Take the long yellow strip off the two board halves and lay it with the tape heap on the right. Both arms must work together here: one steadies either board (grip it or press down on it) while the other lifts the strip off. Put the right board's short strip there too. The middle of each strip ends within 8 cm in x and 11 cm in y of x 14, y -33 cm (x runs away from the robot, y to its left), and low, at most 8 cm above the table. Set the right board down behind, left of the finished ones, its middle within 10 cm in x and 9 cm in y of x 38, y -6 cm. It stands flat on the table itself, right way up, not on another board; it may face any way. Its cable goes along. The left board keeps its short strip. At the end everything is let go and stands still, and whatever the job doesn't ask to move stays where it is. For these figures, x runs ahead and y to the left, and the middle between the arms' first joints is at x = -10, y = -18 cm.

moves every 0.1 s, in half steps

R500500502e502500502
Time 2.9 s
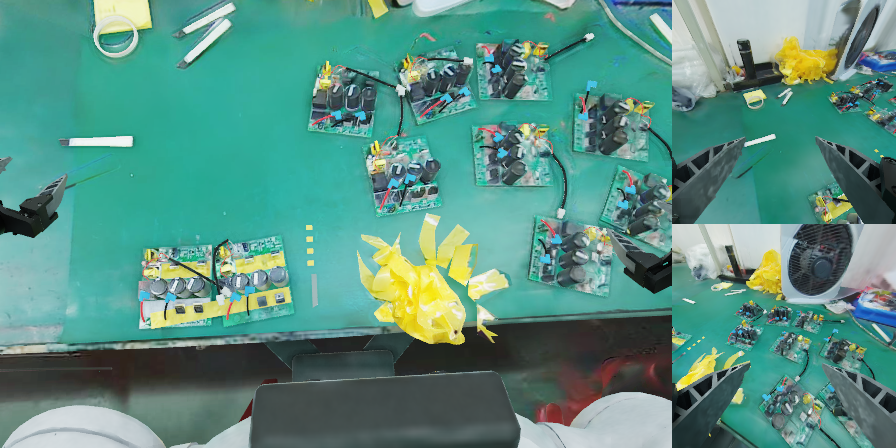C575 R601665299464559572590501544082e609597183 L400662314524556579596500471083e407622189

R495504505500496500500e509498511
R491508511498492498500e520494522
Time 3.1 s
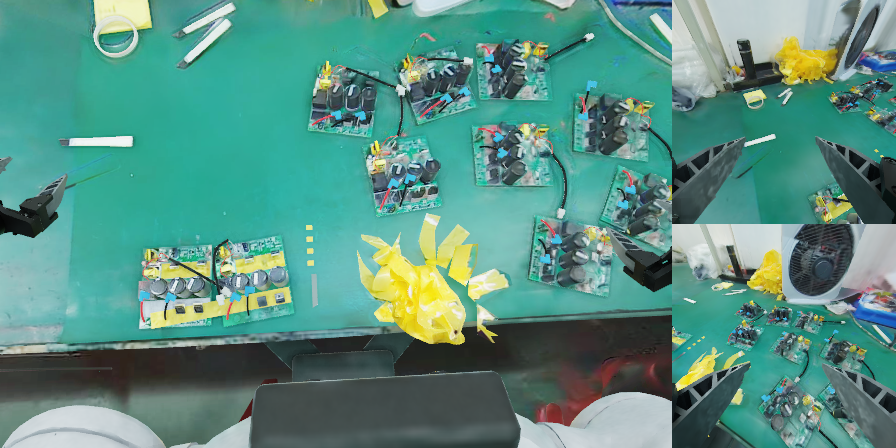C575 R600666300463559572589500546082e610596184 L400662314524556579596500471083e407622189

R486514516496488498500e528490533
R479516524496482496500e537488547
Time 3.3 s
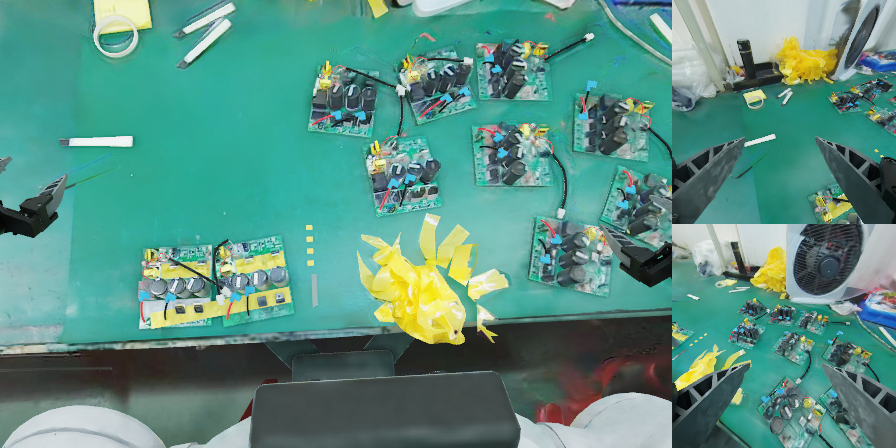C575 R599667302460560569587500550082e613595188 L400662314524556579596500471083e407622189

R472520529495478495500e541488559
R464524532495476495500e544486572
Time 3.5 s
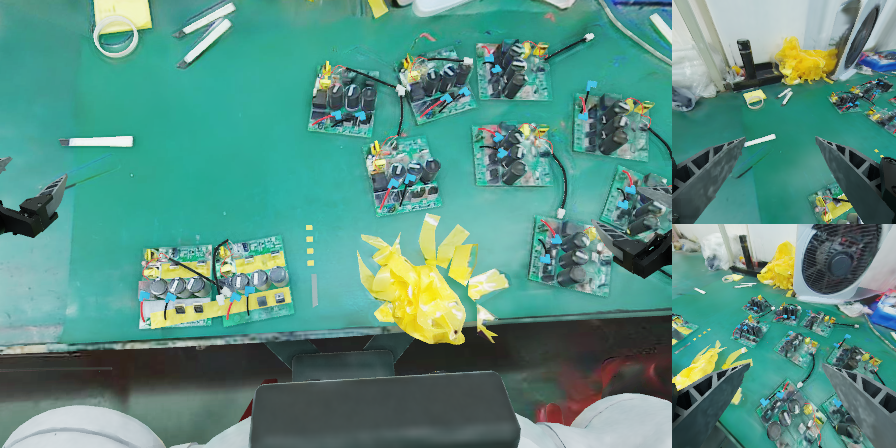C575 R596669305456562565583499556082e617594194 L400662314524556579596500471083e407622189

R456528535495472495500e545486584
R447534536493470495500e543486596
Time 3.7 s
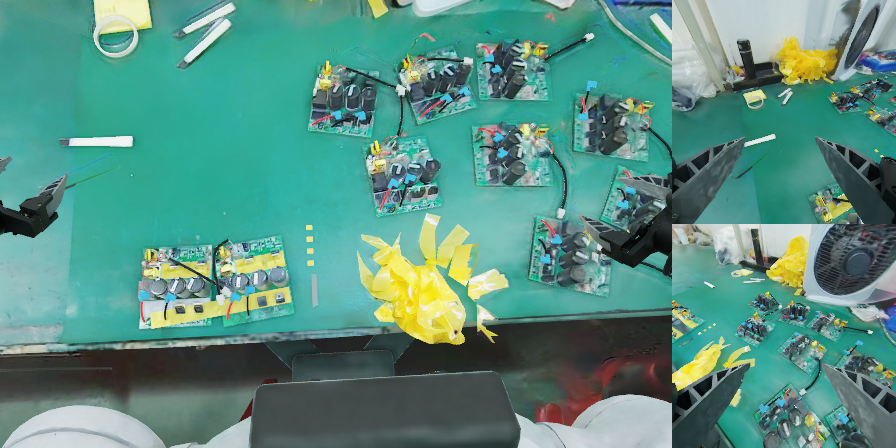C575 R592672309451564559577499564082e621593203 L400662314524556579596500471083e407622189

R439536539495466495500e540488609
R429540540495464493500e533490619
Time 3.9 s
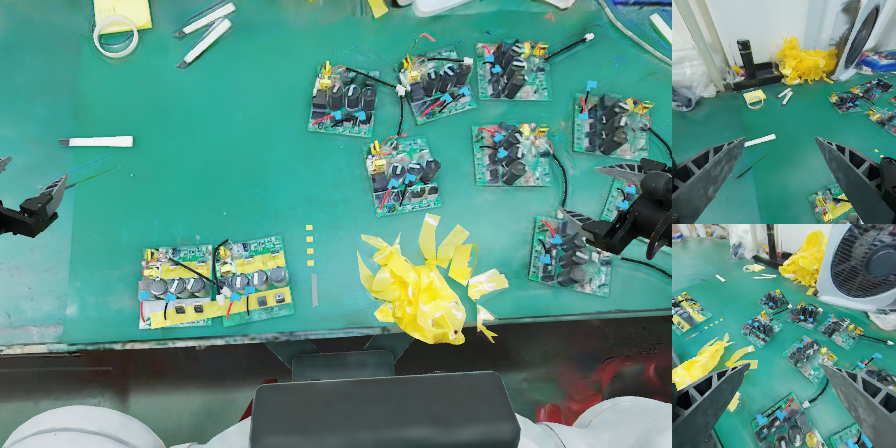C575 R586675313446566552569498573082e625592214 L400662314524556579596500471083e407622189

R421544537493462493500e522494625
R408546534495460495500e511500632
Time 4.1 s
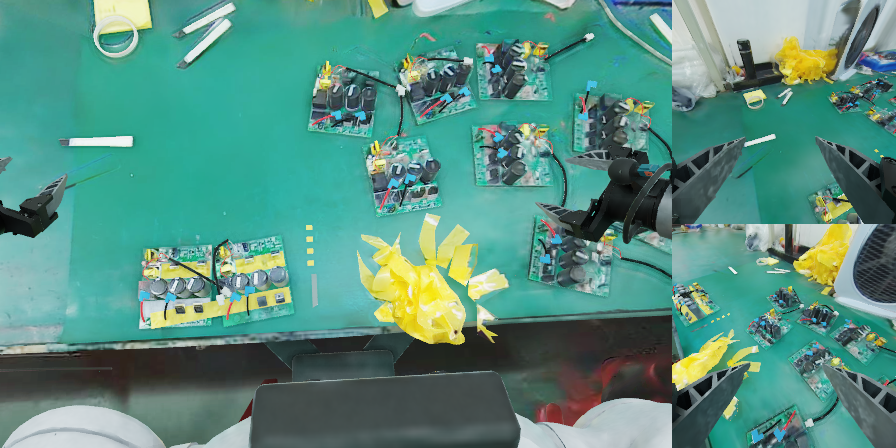C575 R578679317441568544558498581082e627591226 L400662314524556579596500471083e407622189

R398548530494460497500e498504637
R386550525494458497500e484508639
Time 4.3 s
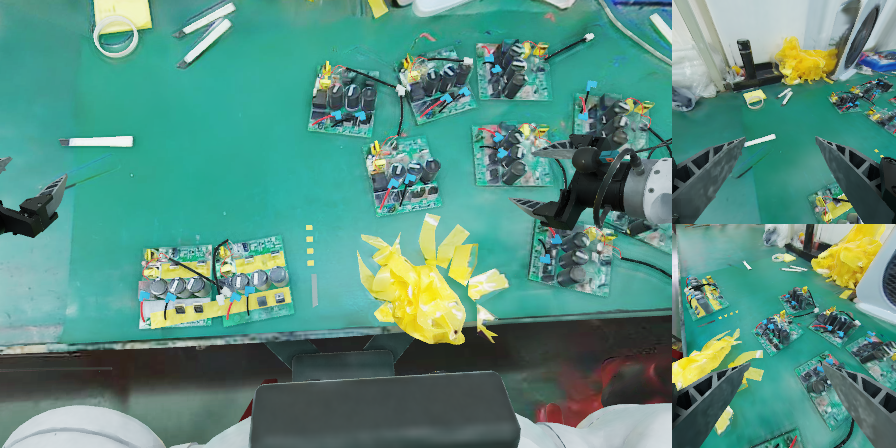C575 R568684320436569534547499588082e627591240 L400662314524556579596500471083e407622189

R378554514494456497500e472514640
R372546511496456498500e458516634
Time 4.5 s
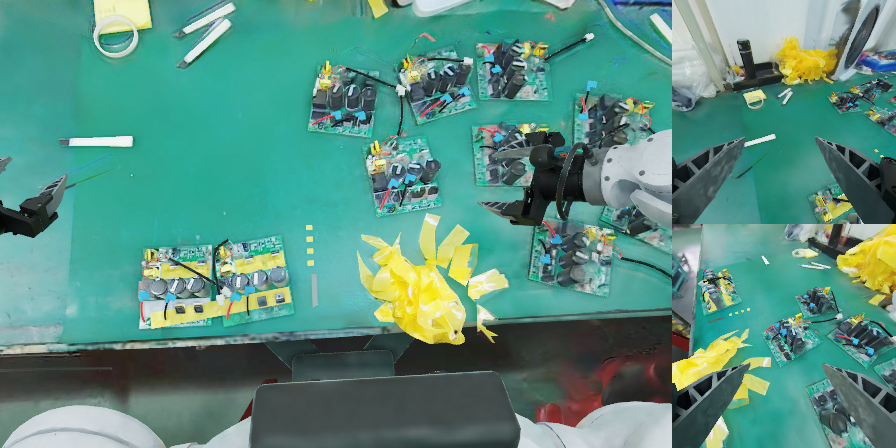C575 R556689321433570523533501594082e623593253 L400662314524556579596500471083e407622189

R364542506498458502500e445520626
R358544492498458502500e434526619
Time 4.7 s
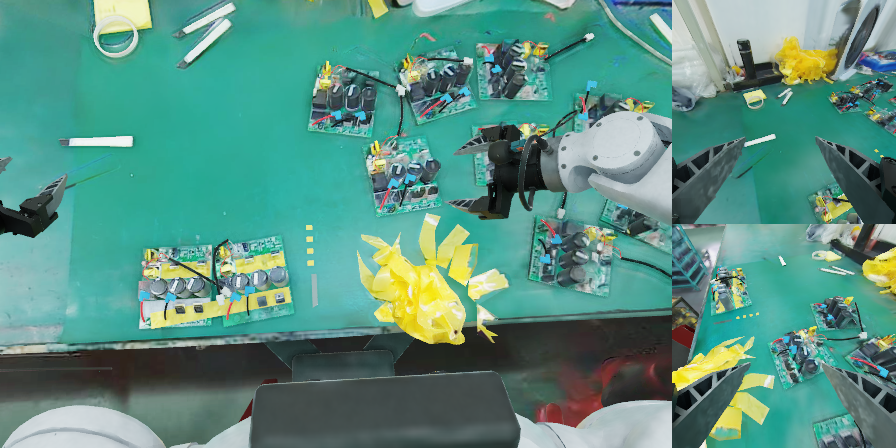C575 R546692322430570516523501597082e620595263 L400662314524556579596500471083e407622189

R357544479498458502500e425528610
R357540469500460504500e416530597
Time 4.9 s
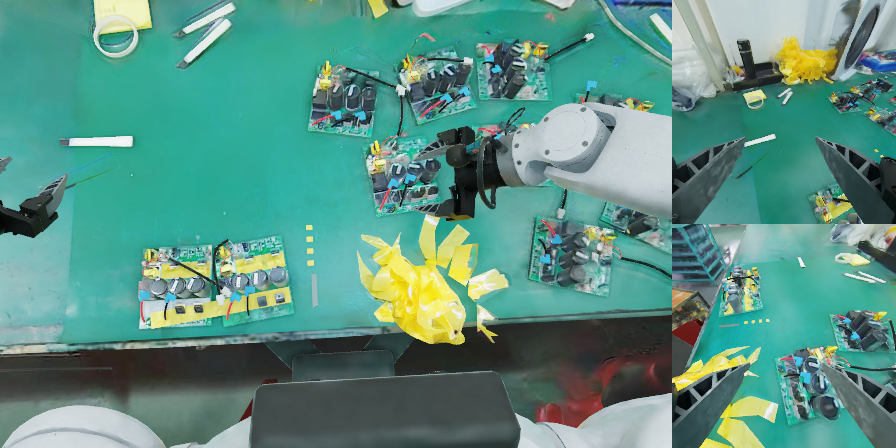C575 R532696321428569505508501600082e612597274 L400662314524556579596500471083e407622189

R360536461499462506500e411532586
R363530452497464506500e409532574
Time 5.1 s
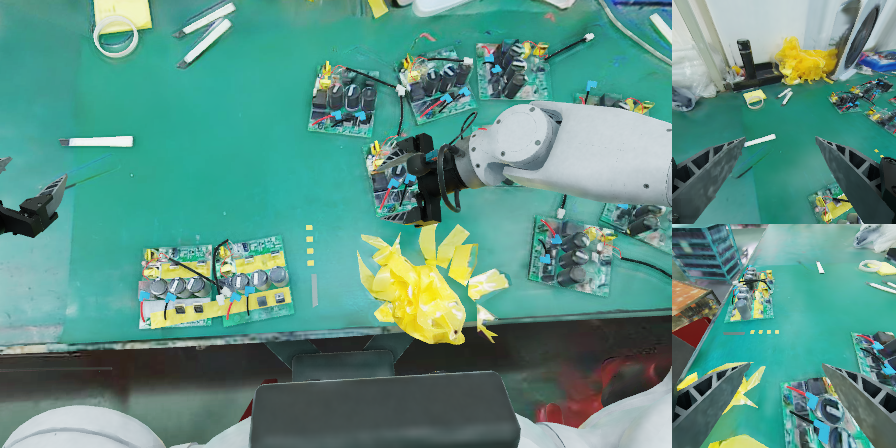C575 R515700317427568493492501600082e602601284 L400662314524556579596500471083e407622189

R371526449497466506500e410530562
R379520446499470508500e412528550
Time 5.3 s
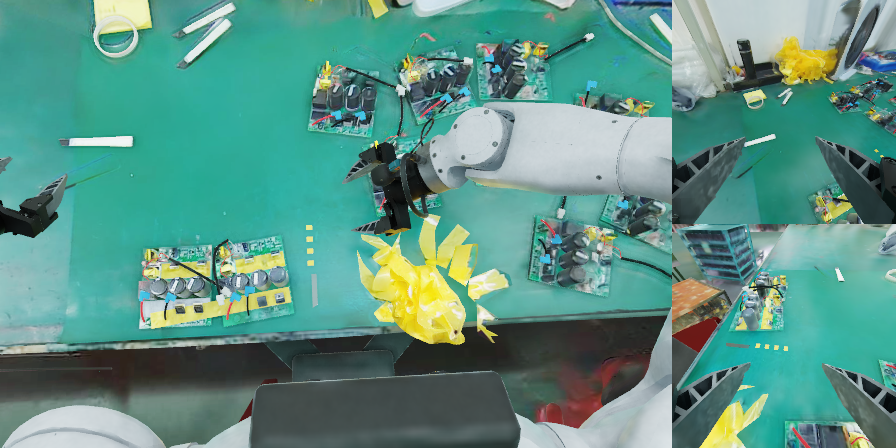C575 R502702312426566485481501598082e593604290 L400662314524556579596500471083e407622189

R392516445499472506500e419526539
R404512444499476506500e426524530
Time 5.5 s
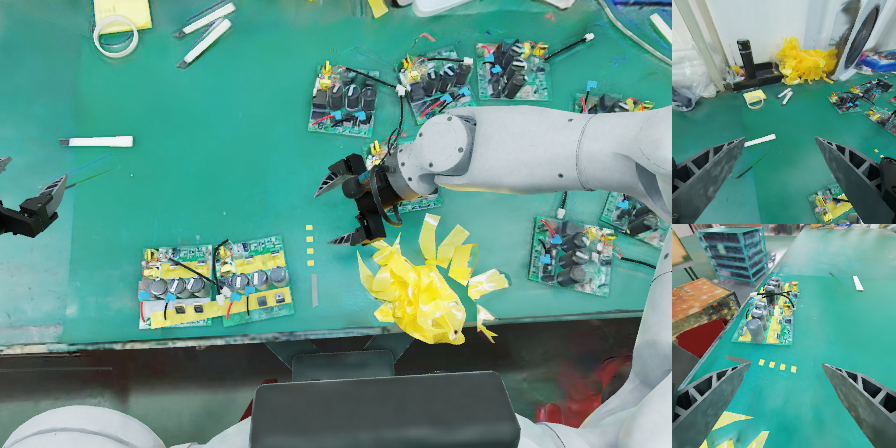C575 R492704307426564478472501596082e585606293 L400662314524556579596500471083e407622189

R417508450499480506500e437520521
R434506458500484504500e448516516
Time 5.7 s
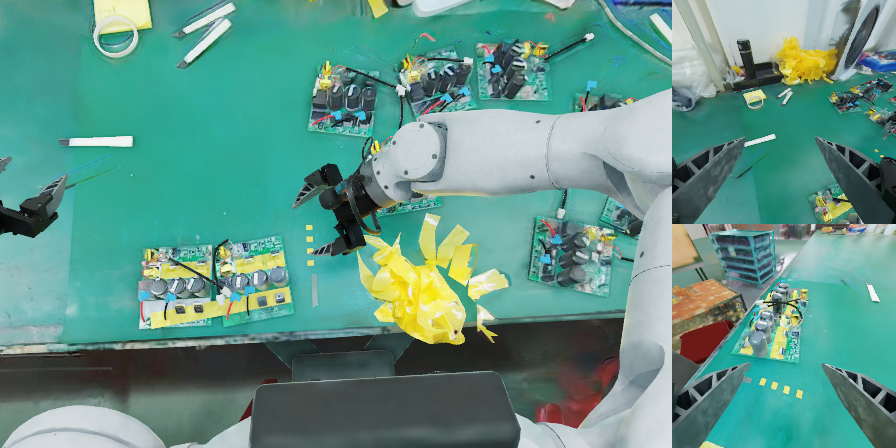C575 R484704302427563473466500594082e579608295 L400662314524556579596500471083e407622189

R453504468500488504500e461510510
R472502481500492504500e477506505
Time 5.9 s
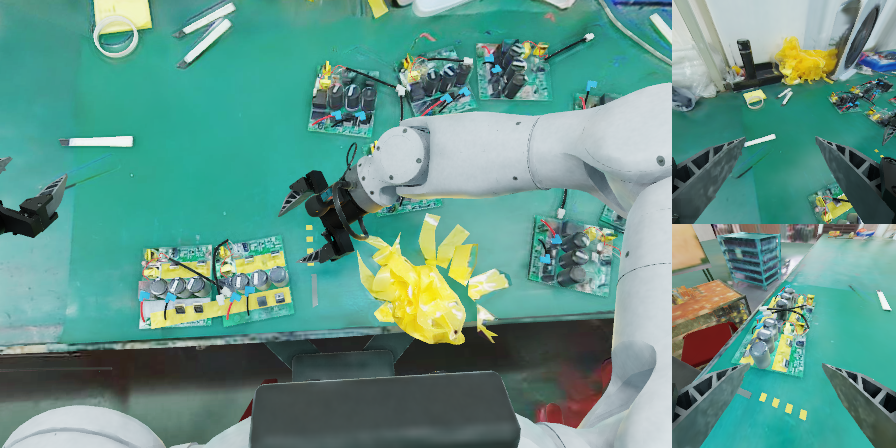C575 R480704299427562471463500593082e576609296 L400662314524556579596500471083e407622189

R491504493e490504501
hold
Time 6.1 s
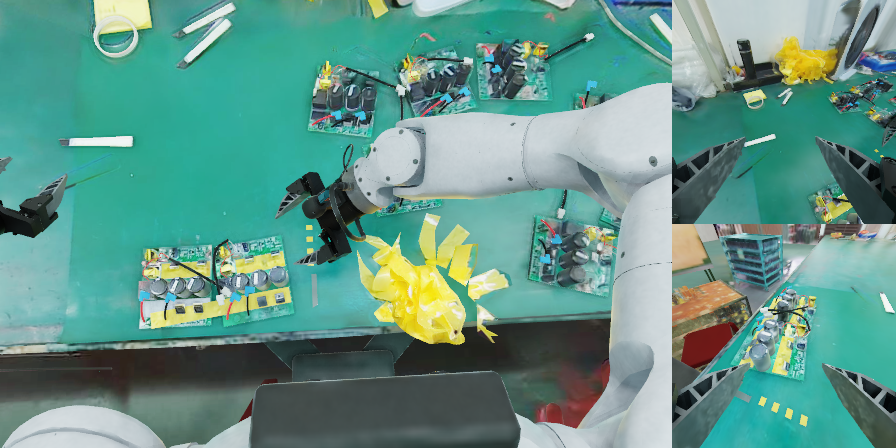C575 R479705299427561470462500592082e575609296 L400662314524556579596500471083e407622189

hold
hold
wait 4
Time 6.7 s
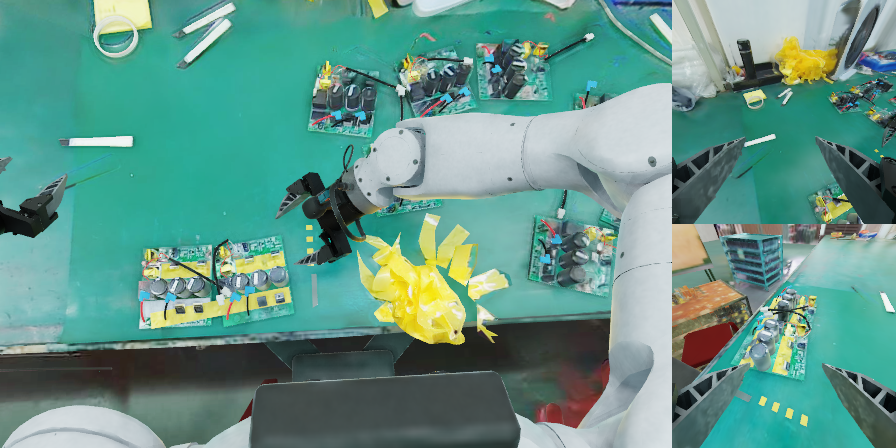C575 R479705299427561470462500592082e575609296 L400662314524556579596500471083e407622189

R496510498500502500473
R492522497500502498473
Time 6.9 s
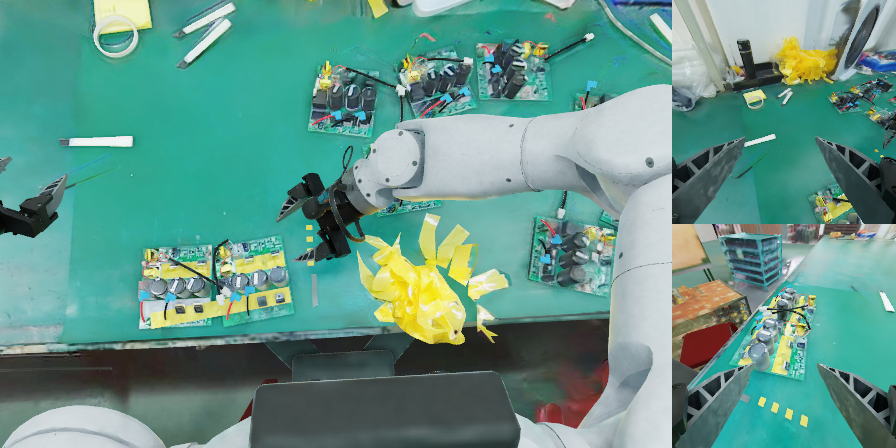C575 R479706299427561470462500593064e574610296 L400662314524556579596500471083e407622189

R493528495500500498485
R491530495
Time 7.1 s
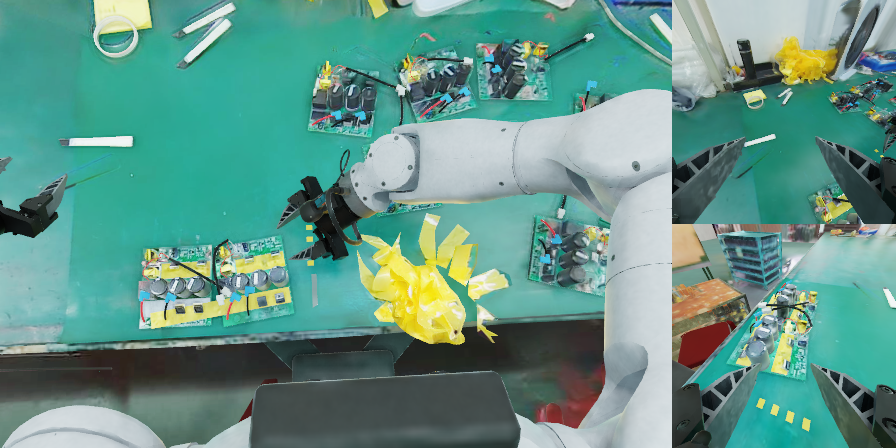C575 R478709299427562471462500593056e573612296 L400662314524556579596500471083e407622189

R491530495
R495522495
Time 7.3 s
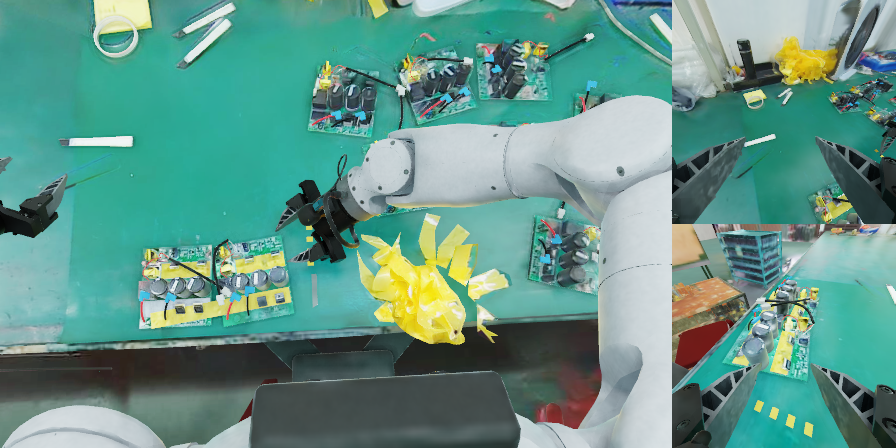C575 R477712298427562470462500593056e571614296 L400662314524556579596500471083e407622189

R496522498
R496526500
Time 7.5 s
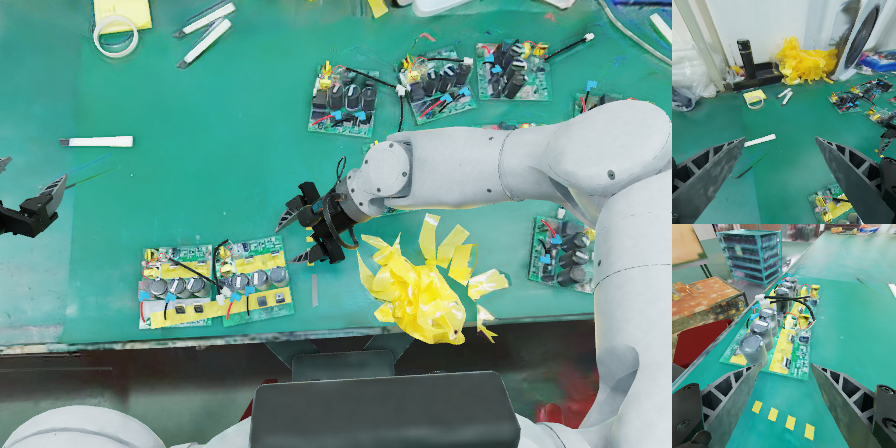C575 R477714298427562471463500593056e570615295 L400662314524556579596500471083e407622189

R496530496
R496530496
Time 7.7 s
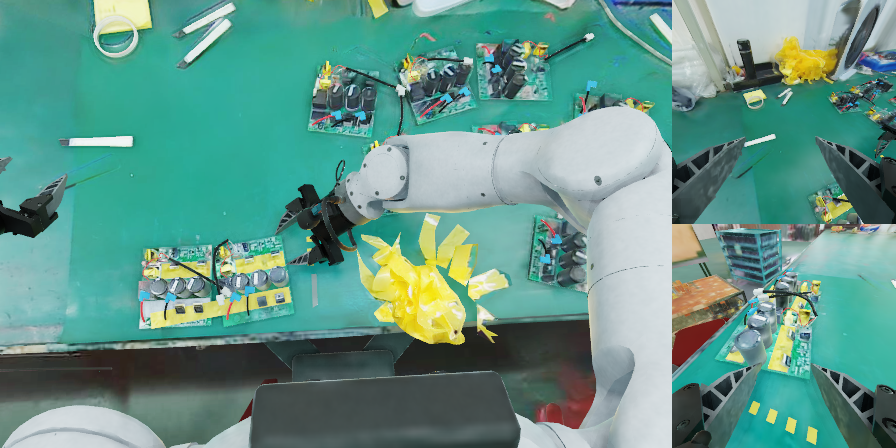C575 R477717298427562471463500593056e569618295 L400662314524556579596500471083e407622189

R498526496
R493522495
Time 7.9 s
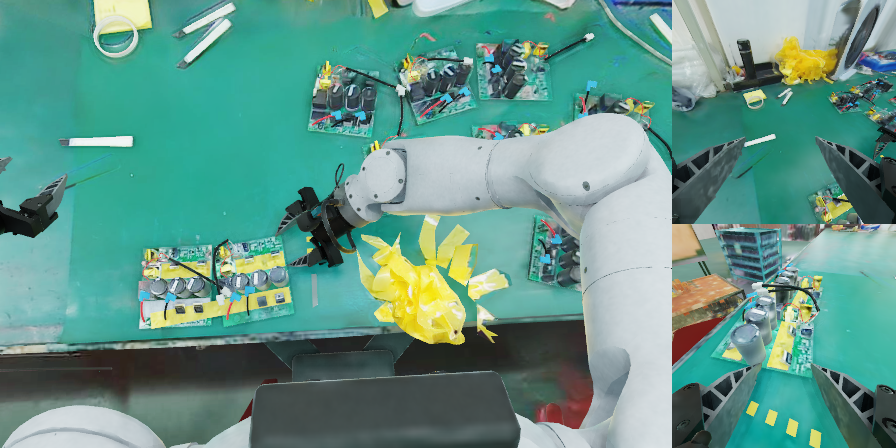C575 R476719298427562471463500593056e567619294 L400662314524556579596500471083e407622189

R489522495
R489518495
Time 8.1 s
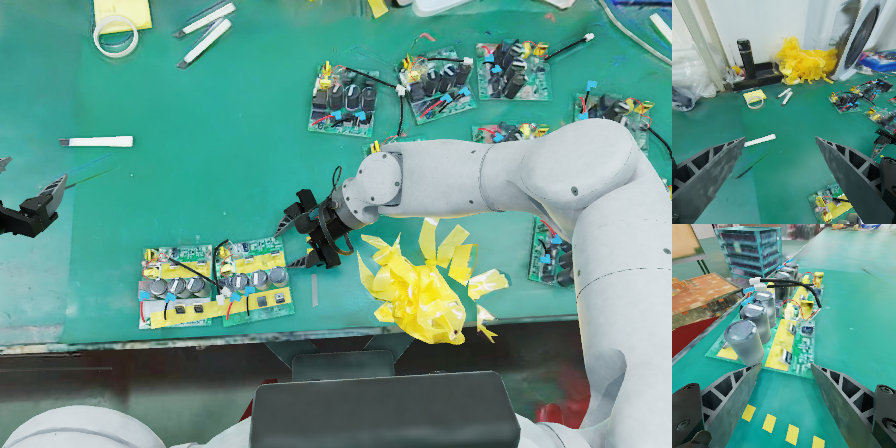C575 R475721298427562471463500593055e566621294 L400662314524556579596500471083e407622189

R493512495
R496506496498502500465
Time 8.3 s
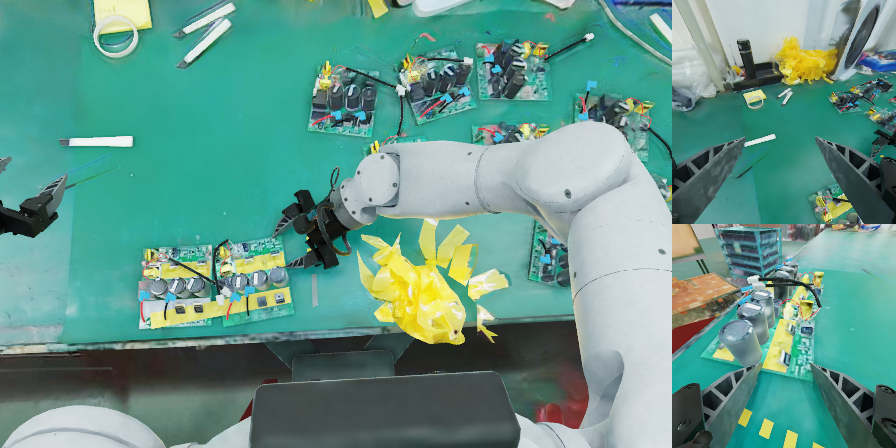C575 R474722298427562471463499593048e565622293 L400662314524556579596500471083e407622189

R498504496498502500465
R502504496500500500478
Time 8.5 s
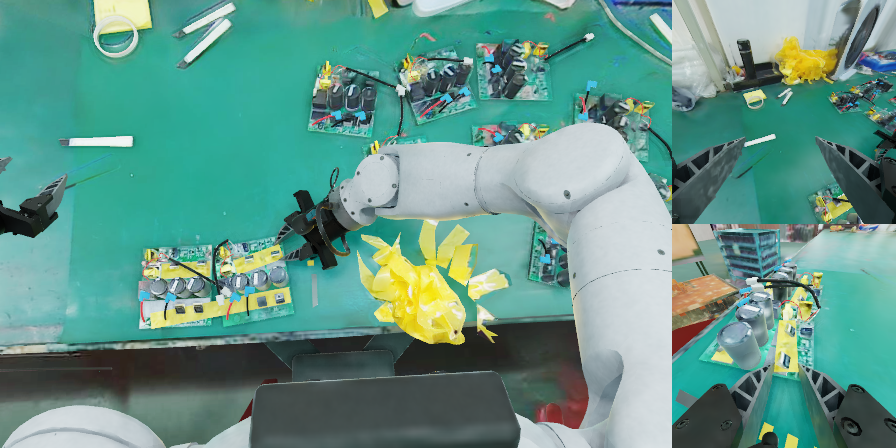C575 R474722297426561471463500593026e565622293 L400662314524556579596500471083e407622189

R504504496500500498495
R502504496500500498495
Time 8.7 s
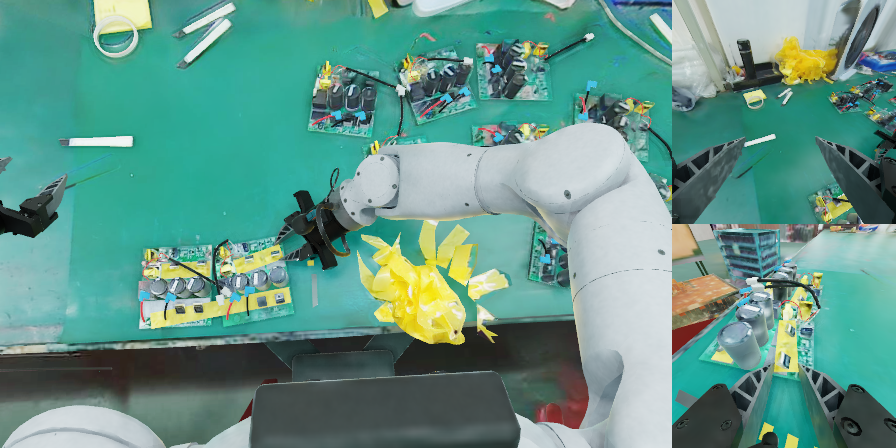C575 R474722297426561471463500593026e565622293 L400662314524556579596500471083e407622189

R502504496500500498495
R504494496500498498505
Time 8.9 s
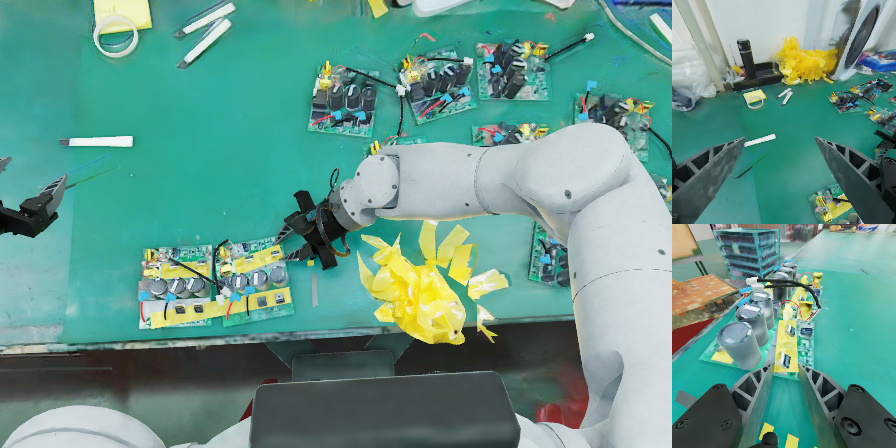C575 R474722297427561471463500593026e565622293 L400662314524556579596500471083e407622189

R504484496
R507476505
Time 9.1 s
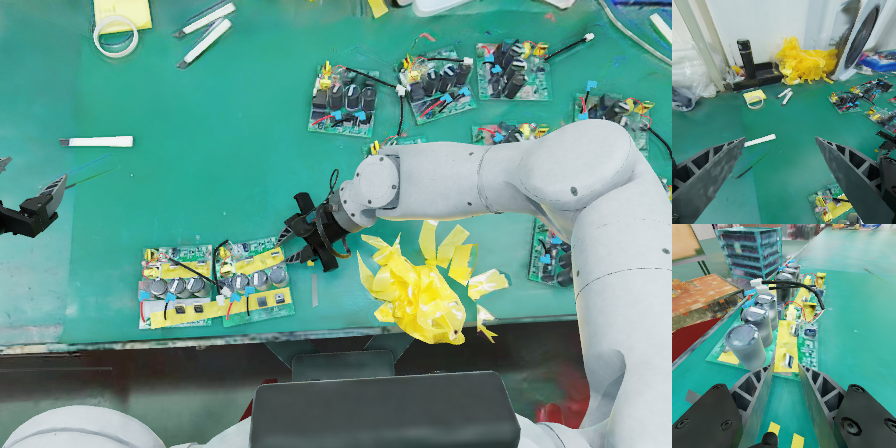C575 R475721296427562470463500593026e566621294 L400662314524556579596500471083e407622189

R510472515
R512472518
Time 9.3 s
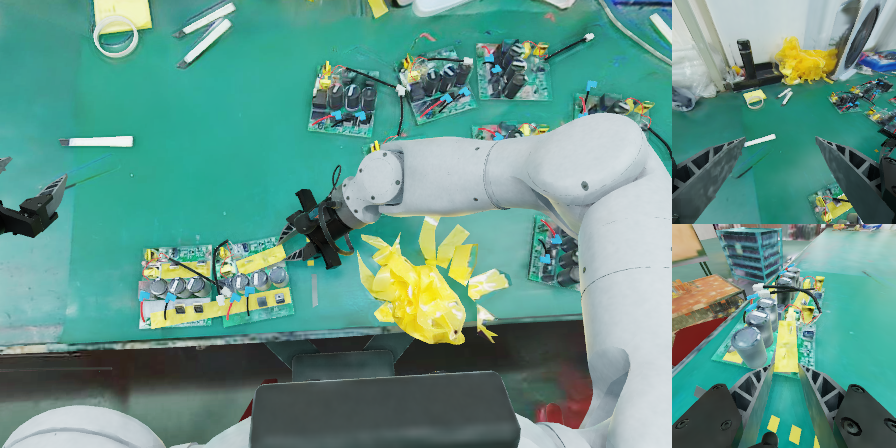C575 R476719297427562470462500593026e567619294 L400662314524556579596500471083e407622189

R512470519
R510472517
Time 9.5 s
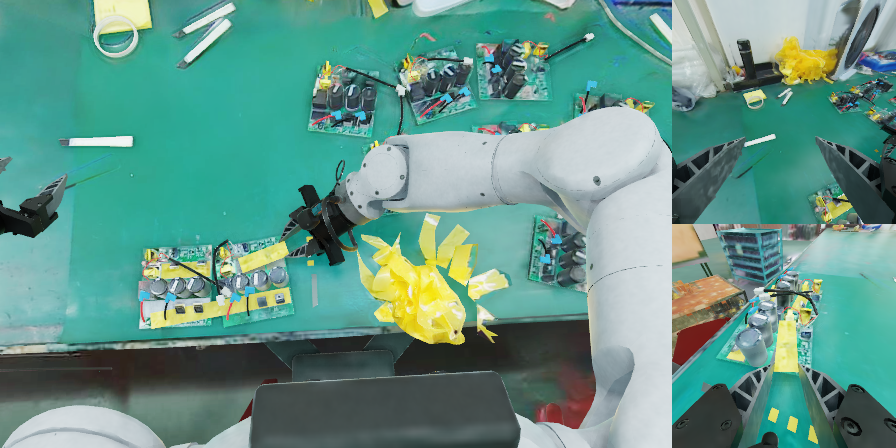C575 R477716298428562470462501593026e569617295 L400662314524556579596500471083e407622189

R510472519
R510470517
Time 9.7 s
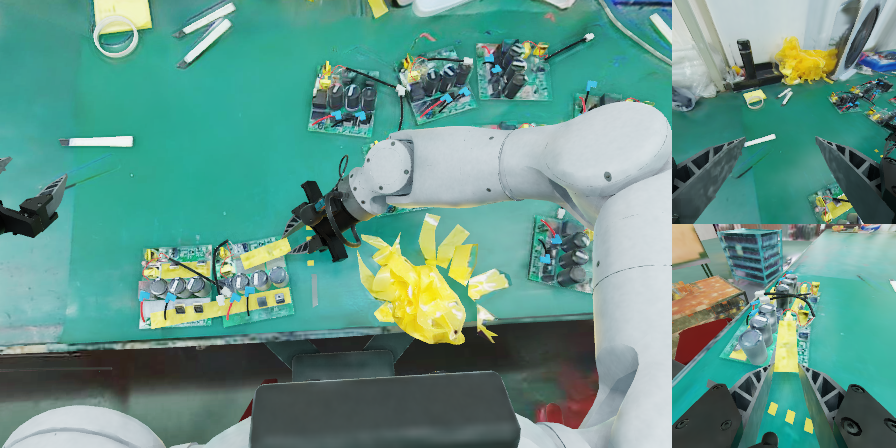C575 R479713299428562470462501593026e571615296 L400662314524556579596500471083e407622189

R510470519
R510470517
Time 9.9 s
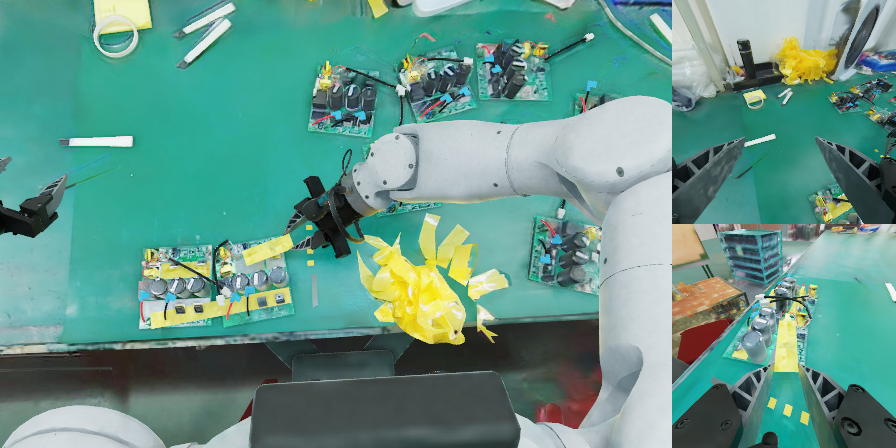C575 R480711300428562470462501593026e572613296 L400662314524556579596500471083e407622189

R510470517
R505480513
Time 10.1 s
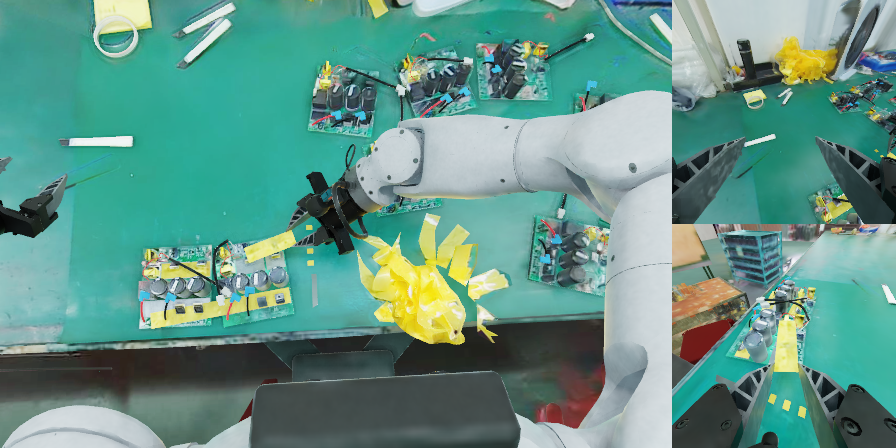C575 R481709301428562470462500593026e573612296 L400662314524556579596500471083e407622189

R499490510
R497494506
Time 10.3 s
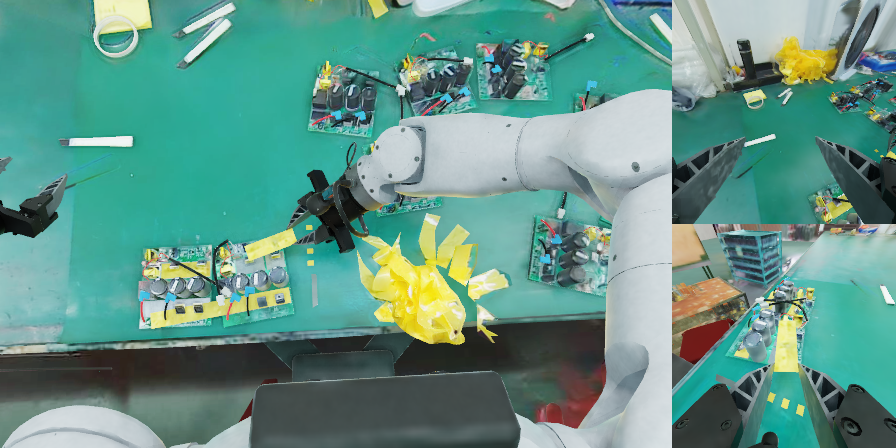C575 R481709301428562470462500593026e574611296 L400662314524556579596500471083e407622189

R497494506
R497494506
R497494506
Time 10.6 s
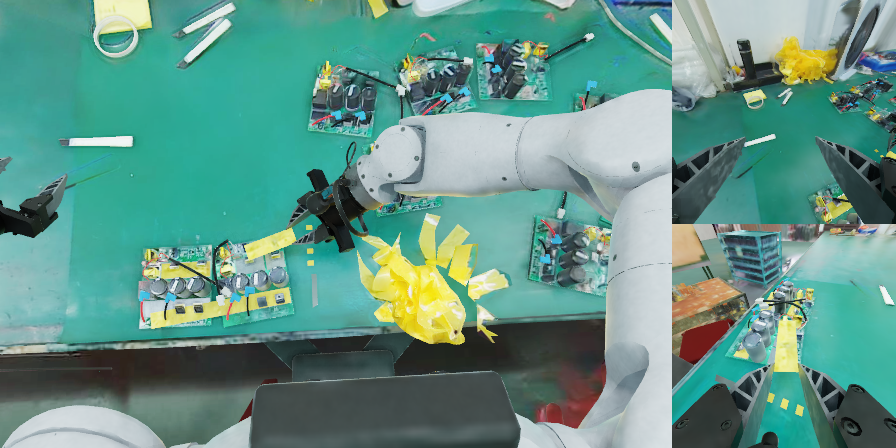C575 R481708302427562470462500593026e574611296 L400662314524556579596500471083e407622189

R498496504
hold
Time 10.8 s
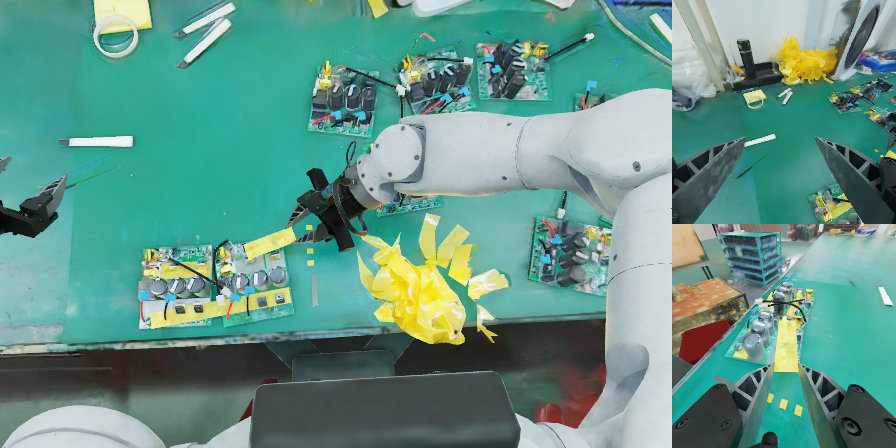C575 R481708302427562471462500593026e574611296 L400662314524556579596500471083e407622189

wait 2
R524508505500504500500e515502496
R587528512500508502500e552504482
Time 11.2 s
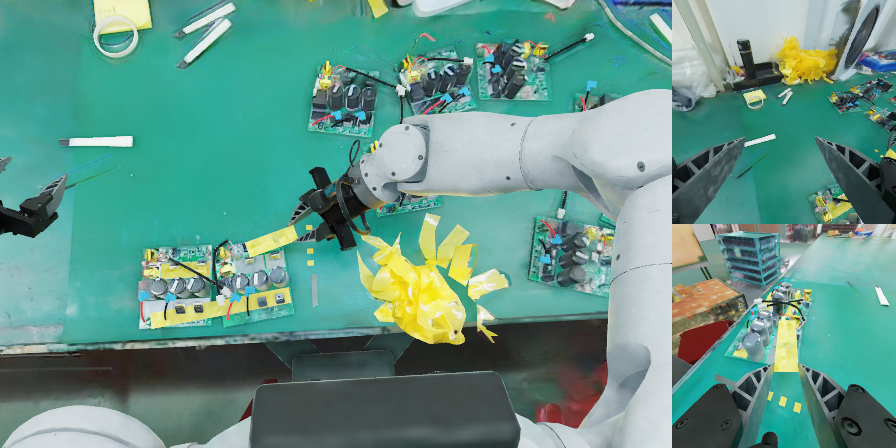C575 R484708303426561472464499593026e577611295 L400662314524556579596500471083e407622189

R666550509500514502500e593504462
R722562492498520498500e620502441
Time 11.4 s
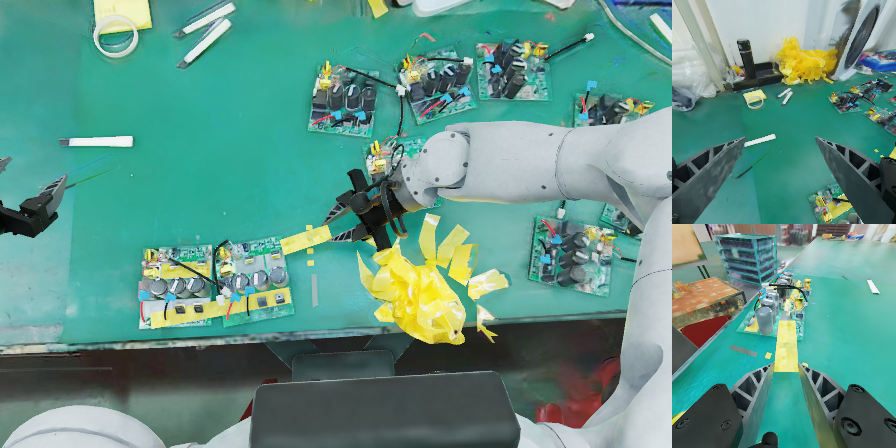C575 R496711304424560474466498594026e583611293 L400662314524556579596500471083e407622189

R733554467498522498500e621494430
R701536449496518498500e601490431
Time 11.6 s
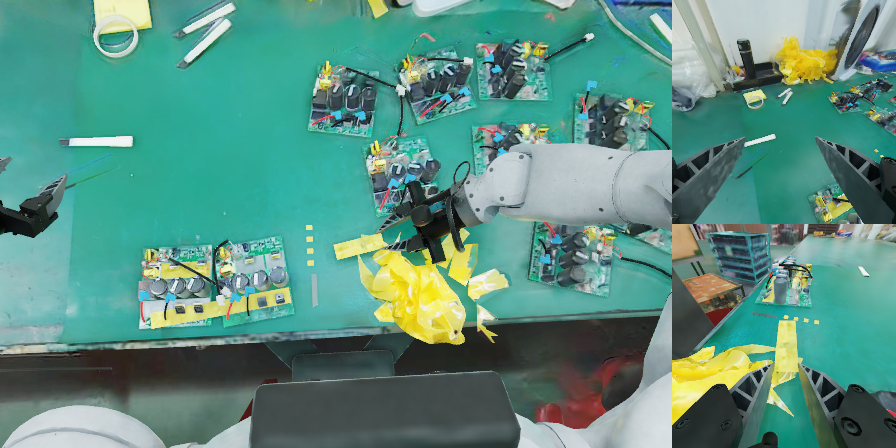C575 R524717300422560481474498597026e597611285 L400662314524556579596500471083e407622189

R634522453494512497500e564492449
R557508478496506500500e527498477
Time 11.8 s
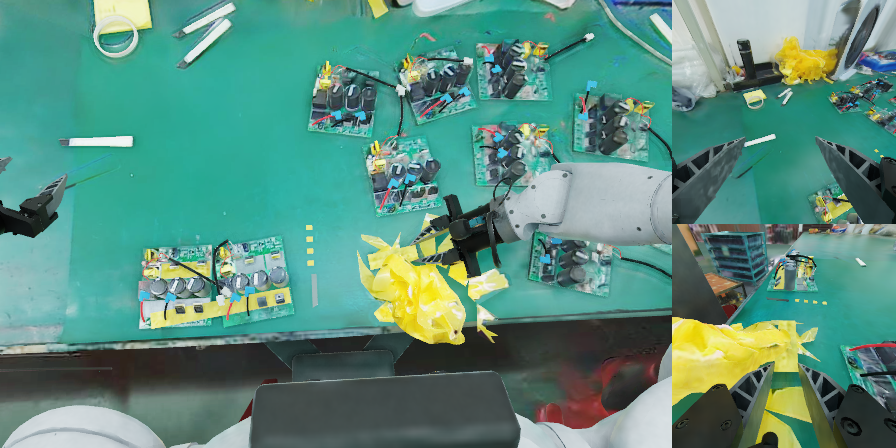C575 R535719297422560482478500598026e603610280 L400662314524556579596500471083e407622189

R515504492
R500502496
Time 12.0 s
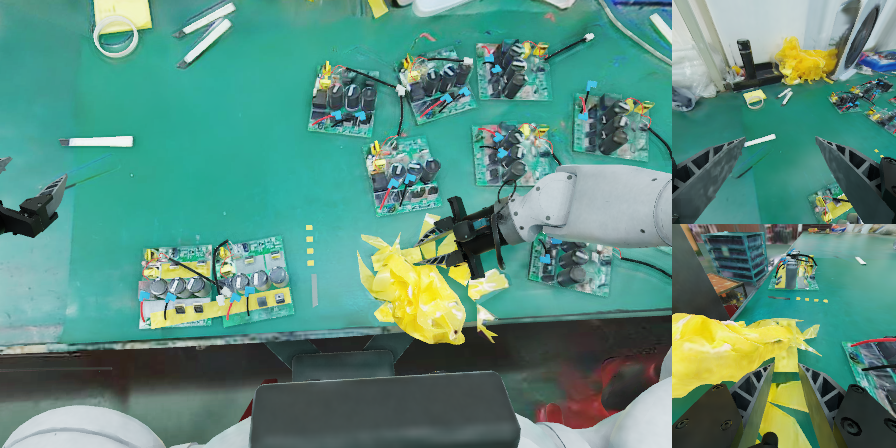C575 R536719296422560482478500598026e603610280 L400662314524556579596500471083e407622189

hold
hold
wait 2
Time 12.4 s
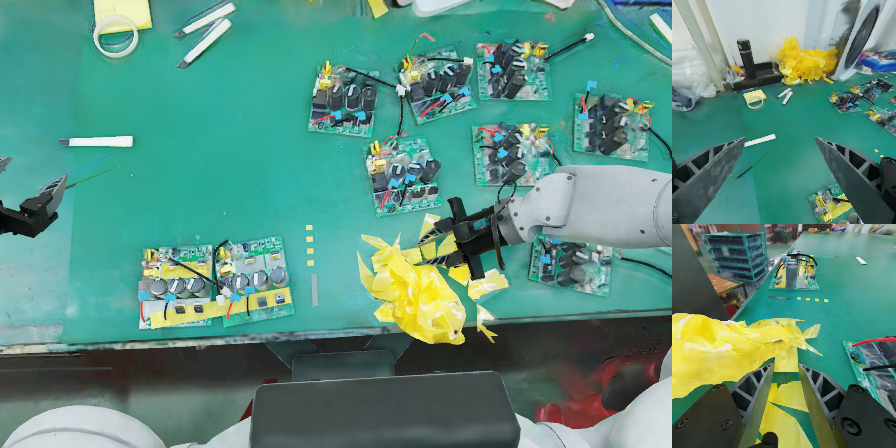C575 R536719296422560482478500598026e603610280 L400662314524556579596500471083e407622189

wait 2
R500504500
R500506500
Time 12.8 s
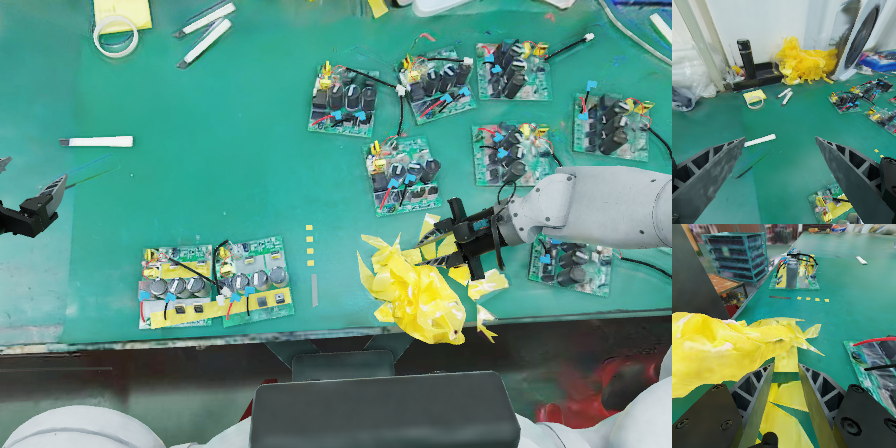C575 R536720296422560482478500598026e603610280 L400662314524556579596500471083e407622189

R500508500
R500508500
